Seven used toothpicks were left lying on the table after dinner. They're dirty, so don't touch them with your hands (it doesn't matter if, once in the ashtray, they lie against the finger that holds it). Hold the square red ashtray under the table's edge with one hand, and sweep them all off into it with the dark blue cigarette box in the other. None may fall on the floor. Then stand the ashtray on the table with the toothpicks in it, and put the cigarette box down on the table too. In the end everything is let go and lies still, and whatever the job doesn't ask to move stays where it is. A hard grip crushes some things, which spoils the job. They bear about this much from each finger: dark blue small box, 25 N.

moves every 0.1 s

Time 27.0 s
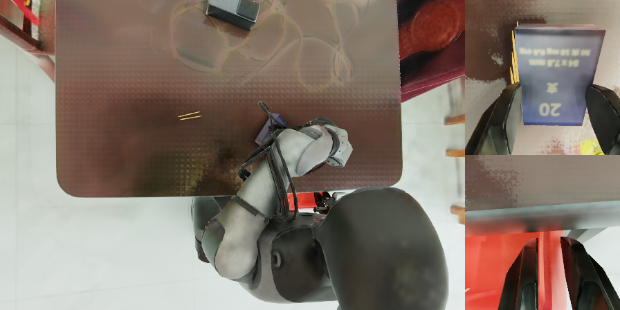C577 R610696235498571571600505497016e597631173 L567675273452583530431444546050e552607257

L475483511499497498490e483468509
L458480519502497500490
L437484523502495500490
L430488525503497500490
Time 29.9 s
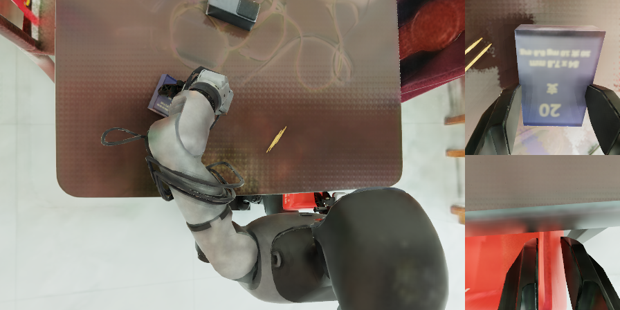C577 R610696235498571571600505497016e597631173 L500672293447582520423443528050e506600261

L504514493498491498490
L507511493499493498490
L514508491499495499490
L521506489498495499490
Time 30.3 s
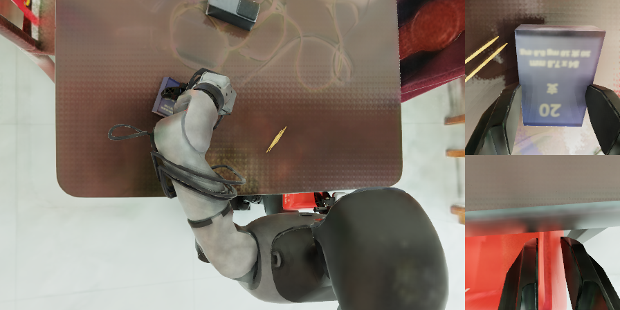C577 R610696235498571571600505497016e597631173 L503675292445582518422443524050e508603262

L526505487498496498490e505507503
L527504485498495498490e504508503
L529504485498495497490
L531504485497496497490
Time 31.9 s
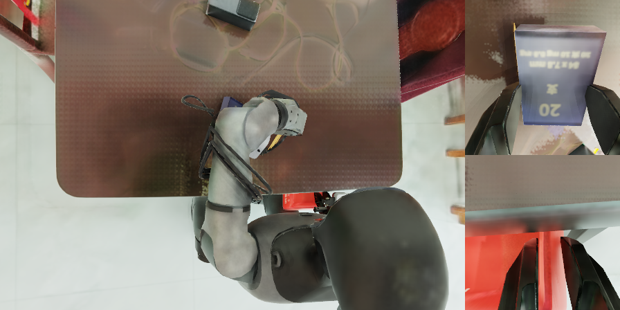C577 R610696235498571571600505497016e597631173 L540675283445581518422442522050e531606266

L527503486497497498490
L528503486497497497490
R500501499 L527503486496498498490e525501493
R500501499500500501490 L527503486496498499490e526500491
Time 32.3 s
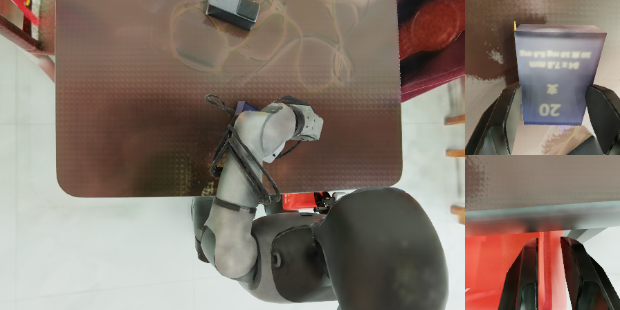C577 R610696235498571571600505497016e597631173 L550675280446582519421443522050e538608264

R500502499500500503490 L526503487496500499490
R500503499500500504490 L524503487497502499490
R501504500500500505490 L526503487497506498490
R501505499500500506490 L528503485496509498490
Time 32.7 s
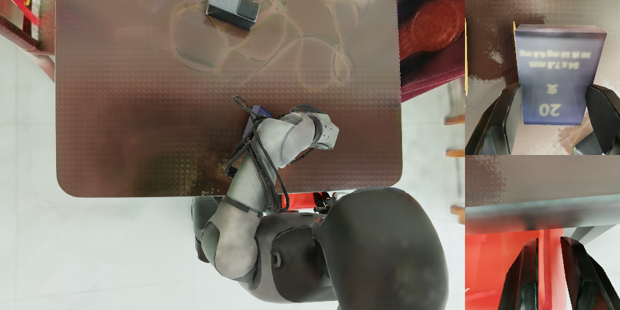C577 R610698235495571571599510498016e598632174 L559675278446581523424442528050e547608261

R501505499500500506490 L527503485496512498490e522500487
R501505498500500506490 L527503485496514498490e522499485
R502504498500500506490 L524503483496514499490
R502504498500500506490 L521503483497512500490
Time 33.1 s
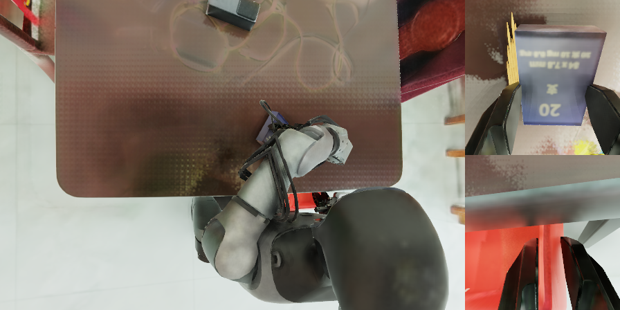C577 R610699235489570570599517498016e600633175 L568675274452582532430443542050e554608256

R502504499500500506490 L522503482497512500490
R501504499500500506490 L523503482497513499490
R502504498500500505490 L521503482497512499490
R502504498500500505490 L519503483497511499490
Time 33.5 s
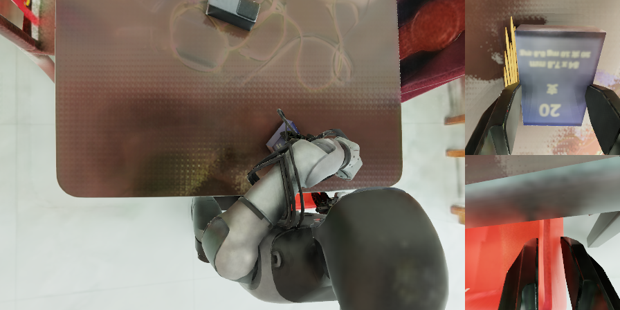C577 R610701235484569570597523499016e601634176 L576675269457582538438443553050e559609252

R502503499500500504490 L515503486497507499490
R502502499500500503490 L511502489498505499490e509499489
R502501499 L504502495498503499490e506495493
R502501499 L497502499
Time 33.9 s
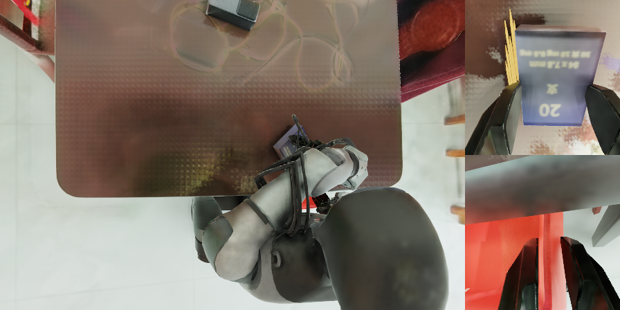C577 R610701235482569570596526499016e602635176 L580674267462582543442443558050e561609248

R502500499 L492503499496498500490
R502500499 L493502500497497500490
L495502499497497500490
L497503498497497500490
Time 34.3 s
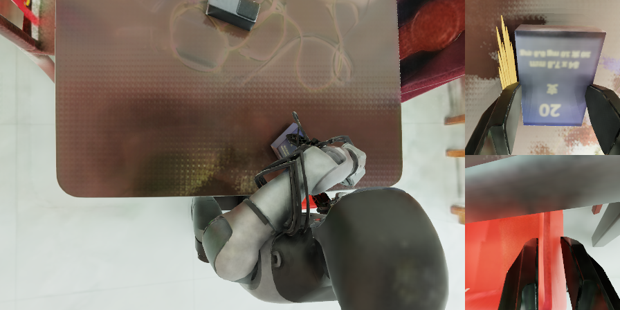C577 R610701235482569570596527499016e602635176 L579675268461582542442443559050e561608249

L497503498498498500490
L498503497498498500490
L498503496497498500490
L498502498498498500490
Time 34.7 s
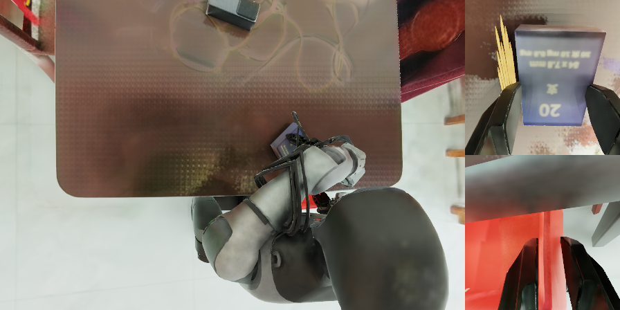C577 R610701235482569570596527499016e602635176 L578675268461582541442443558050e561608249

L498502497498498500490
L498501498
L499501498
hold
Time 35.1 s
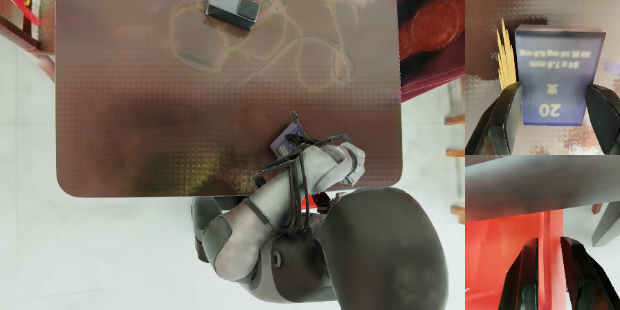C577 R610701235482569570596527499016e602635176 L578675268461583540441444558050e561608249

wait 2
L501501498
L502502497
L507502493499502500490
L511502489499504500490
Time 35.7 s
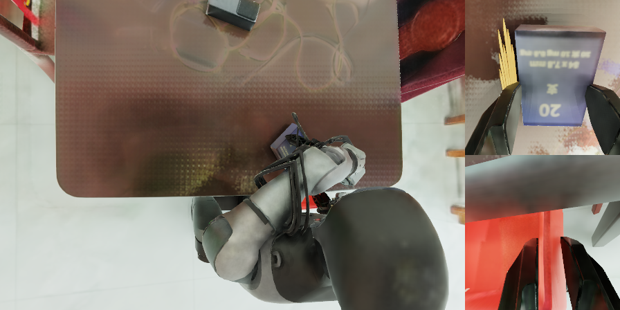C577 R610701235482569570596527499016e602635176 L579675267460582541442443558050e561608248

L516502483498506499490
L519502479497508498490
L521503476495509496490
L522503475493511495490
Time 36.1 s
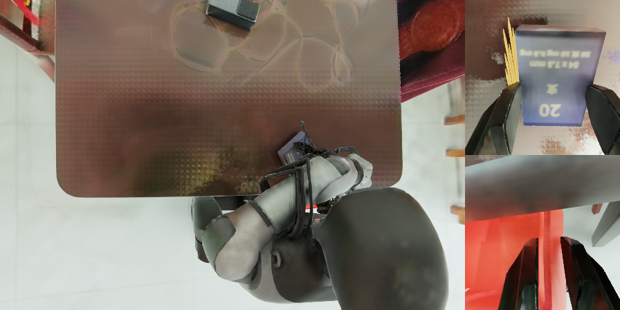C577 R610701235482569570596527499016e602635176 L584675262464583543446444563050e564610245

L522503475493512495490
L521503475494514496490
L519503477495514496490
L517502477494514496490
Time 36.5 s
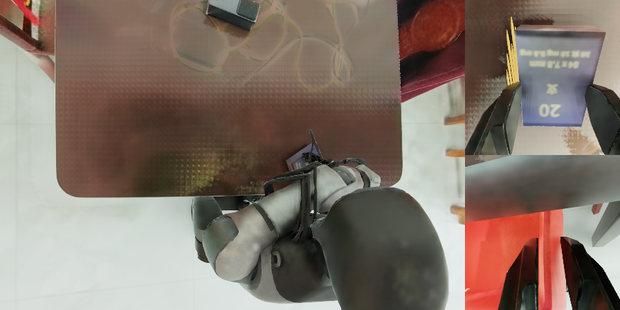C577 R610701235482569570596527499016e602635176 L590675254474587542453451573050e566610241

L516502478495513497490
L514502479496513498490
L512502482496511498490
L511502482496510498490
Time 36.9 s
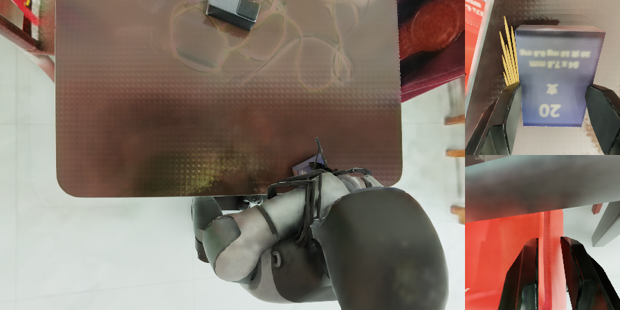C577 R610701235482569570596527499016e602635176 L594675248480589540462455581050e568610238

L510502484496510498490
L510502484496510498490
L509503484493509497490
L508503484491509496490
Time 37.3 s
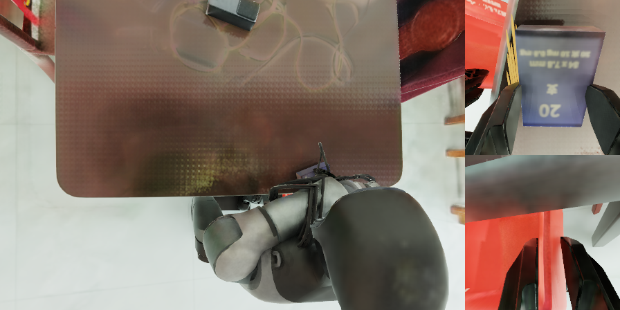C577 R610701235482569570596527499016e602635176 L597676244486592536468461586050e568610237

L508504483485510495490
L507505483481511494490
L506504484478510494490
L505503486478510495490
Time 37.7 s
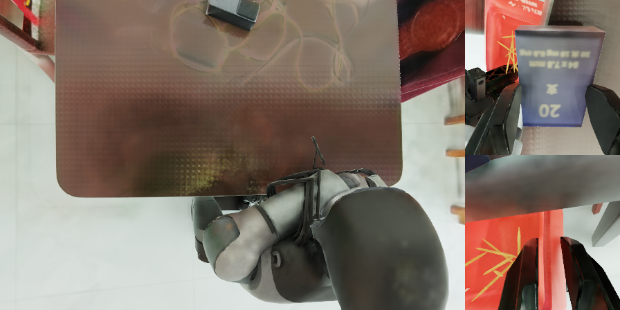C577 R610701235482569570596527499016e602635176 L600677237496599513475486596050e567609240

L503499498485508496490
L502496511491505497490
L498493522497502498490
L496493528500500499490
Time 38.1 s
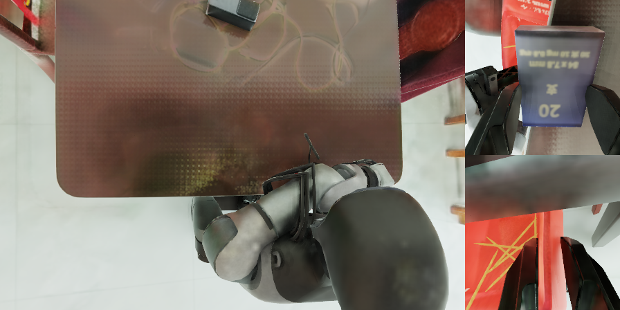C577 R610701235482569570596527499016e602635176 L599676239499600499479501598050e565608243

L490492530502493499490
L483494526503488500490
L476495520502478500490
L472497509499472500490
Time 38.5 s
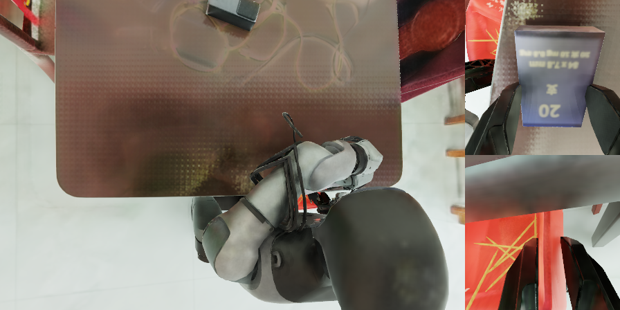C577 R610701235482569570596527499016e602635176 L593674249500600502461498592050e557605252

L469497508499468500490e462494532
L469497507499468500490e461497527
L472496506499469500490
L475494506500471500490
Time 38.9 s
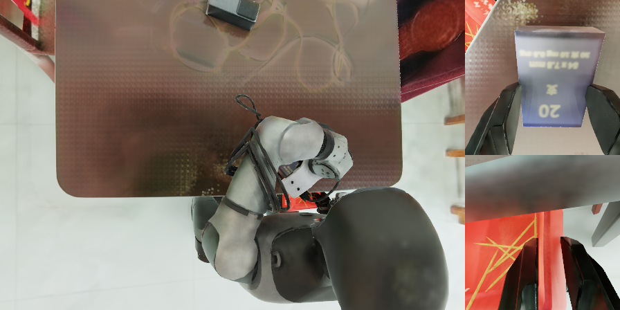C577 R610701235482569570596527499016e602635176 L581673253499600501428499570050e544603262

L481495504500478500490
L486497502500484500490
L495498500500493499490
L499498500500497499490
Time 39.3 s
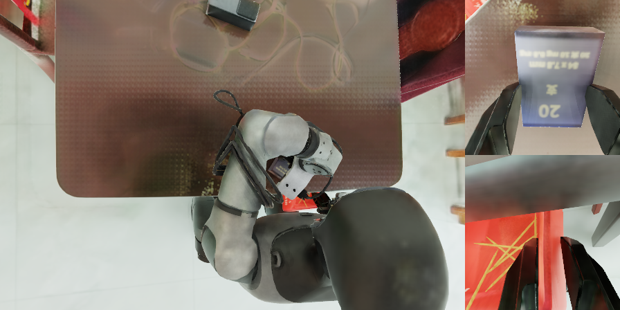C577 R610701235482569570596527499016e602635176 L576673255498600500417498555050e538601264

L502497499
L502497499
L502497499
L503497500
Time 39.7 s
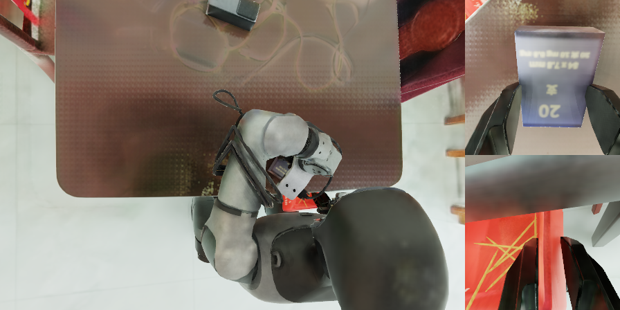C577 R610701235482569570596527499016e602635176 L576673254498600500416498555050e538601264

L503497500
L502498500
hold
hold
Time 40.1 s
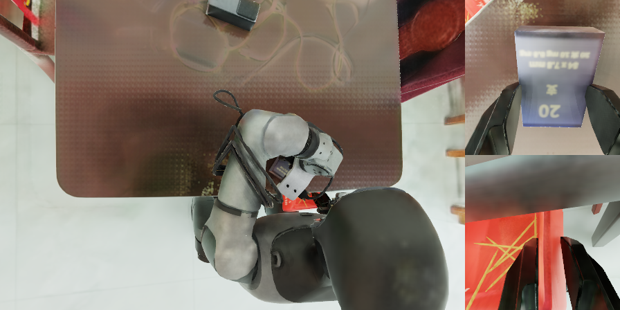C577 R610701235482569570596527499016e602635176 L577672254499600500417499555050e538601264

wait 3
R503499500500500499490 L500501501
R505498500500501498490 L500503501
R512496500500501495490 L500507500
R517495500500501493490 L500512500
R524494497500501490490 L500514500
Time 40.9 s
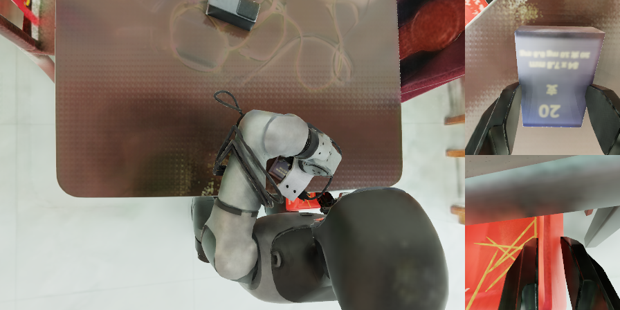C577 R614700235486569571598522498016e603634176 L577674254499600499416499554050e538602264

R528493495500501489490 L500514502
R532492489500501489490 L500511503
R533492485500501489490 L500509503
R531495475499500491490 L500507503
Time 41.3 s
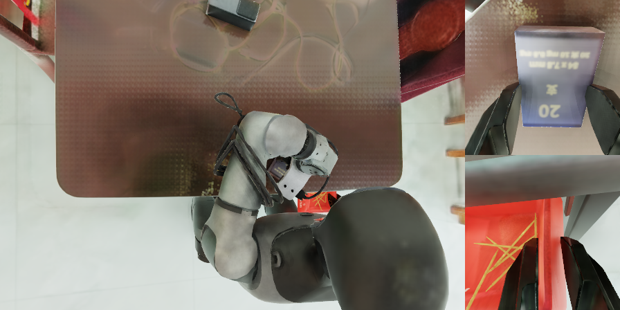C577 R624698231495571571599510497016e605632175 L577677254499600499416499554050e539604264

R529496469500499493490 L500506502
R525496463500499496490 L500504502
R522493461 L500503501
R517483466500500498490 L500503501
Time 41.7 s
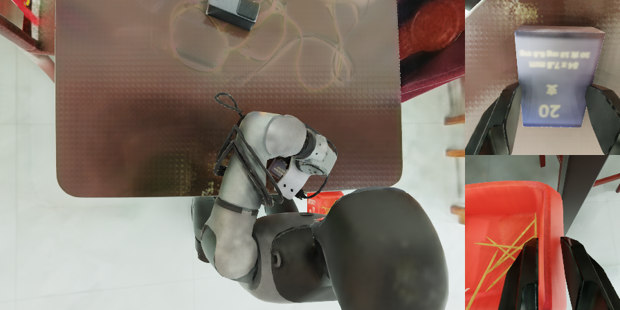C577 R631697220495571570600507499016e606629174 L577677254499600499416499554050e539605264

R514474472500499498490 L500503501
R510461483 L500502501
R508452493
R506449502
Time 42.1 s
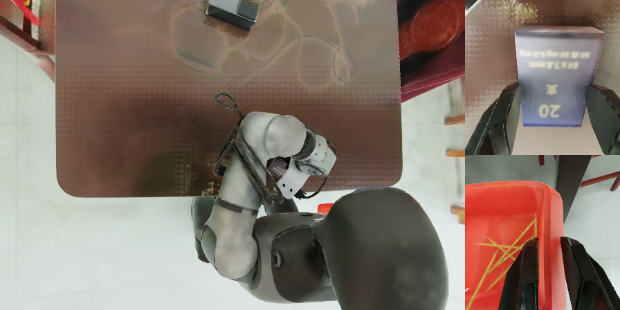C577 R633684213495572569600506501016e605620169 L577678254499600500417499555050e539605264

R505449508
R506457519502502499490e495474495
R506464527501504499490e499481498
R508478540501505499490
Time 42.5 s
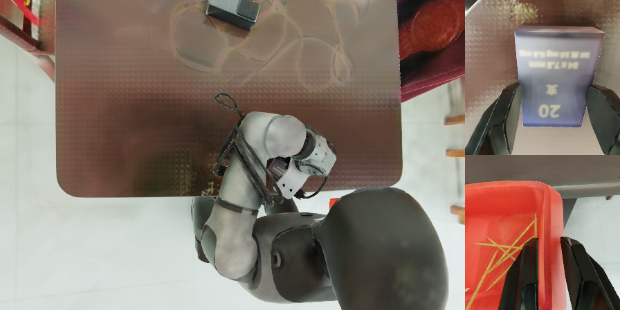C577 R634671220496571571600506500016e605611168 L577678254499600500417499556050e539605264

R508488547500505499490
R507497553500505499490
R506501554499505499490
R505503551499504500490
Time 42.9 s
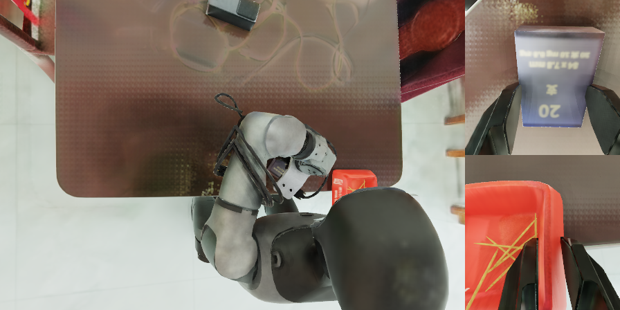C577 R635670239498570571600506497016e615614172 L577678254499600500417499556050e539605264

R504505549498503500490
R504506542
R503508538499501499490e522527527
R502510527e513523522
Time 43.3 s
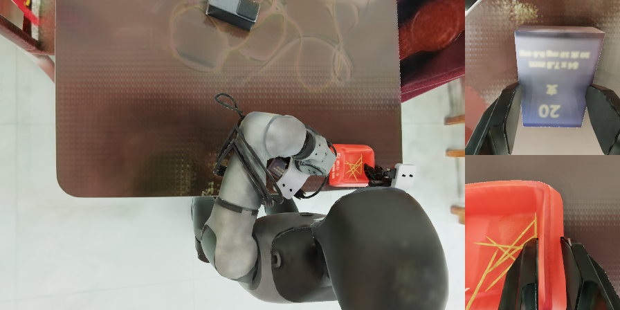C577 R634671256498570572600507496016e625623181 L577678254499600500417499556050e539605264

R504511520
R505510510
R505508507
R505505503
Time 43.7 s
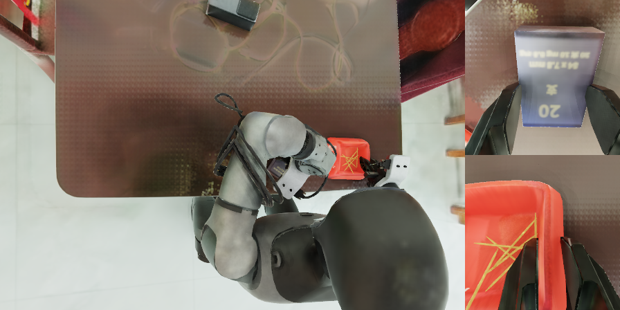C577 R634675259498571570600507496016e627627185 L577678254499600500417499556050e539605264

R505502503
R505499503
R505498503
R505498502
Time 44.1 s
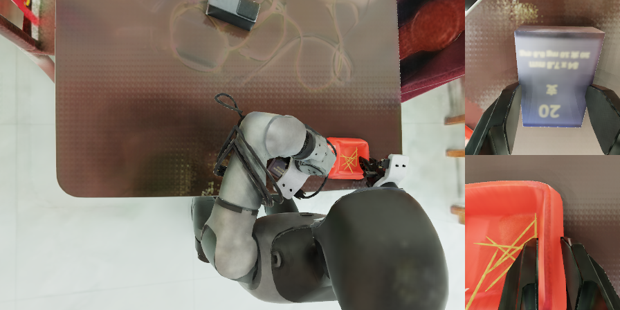C577 R634676259498571570600507496016e627628186 L577678254499600500417499556050e539605264

R505498502
R504498502
R504498502
R503498501
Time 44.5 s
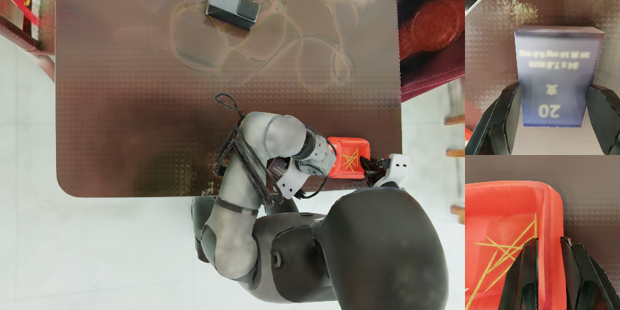C577 R635676260499571570600506495016e627628186 L577678254499600500417499556050e539605264

hold
hold
hold
hold
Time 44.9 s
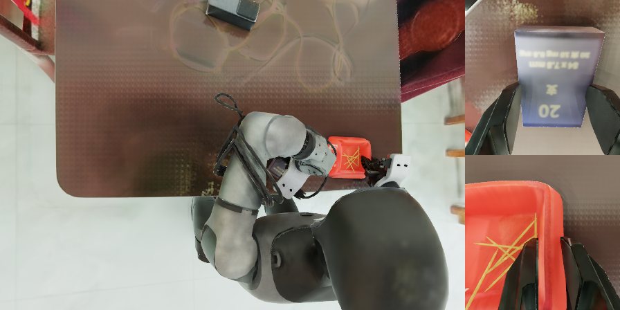C577 R635675260500571571600505495016e627628186 L577678254499600500417499556050e539605264

R499500500500500500514 L500500500500500500523
R499500500500500500513 L500500500500500500523
R499500500500500500510 L499500499500500500516
hold
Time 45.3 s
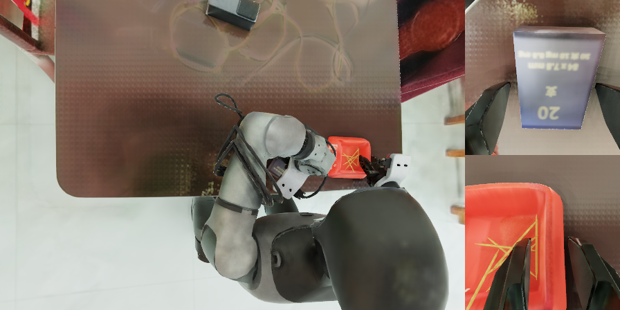C577 R635675260500571571600505495027e627628186 L577678254499600500417499555071e539606264

hold
L501498501
L501498501
R499499500 L501495501
R499497500 L500492501
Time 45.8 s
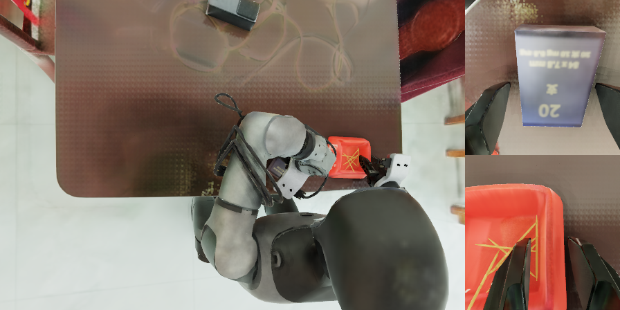C577 R635675260500571571600505495028e627628186 L577678255499600501417499555071e539605264

R500491499 L497485501500499500500
R500485498 L494480500499497501500
R501476495499499500500 L484476501498492501500
R501470493500498500500 L476475502497488500500
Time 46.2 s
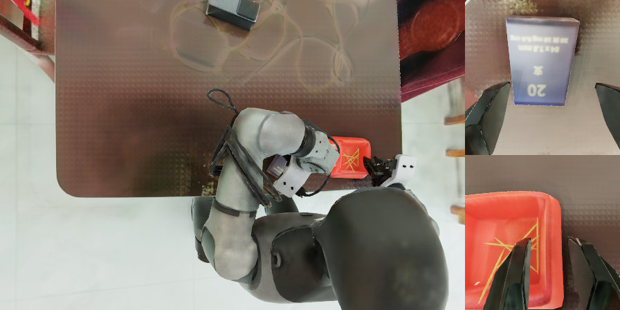C577 R635670259500571570600505495028e627624184 L574671257499600503414498552071e534600264

R503466491500496500500 L469476505497485500500
R503465490501495501500 L467479504497484501500
R504471492501495500500 L474485501497487501500e469493499
R504478495501496500500 L480490499497490501500e477498499
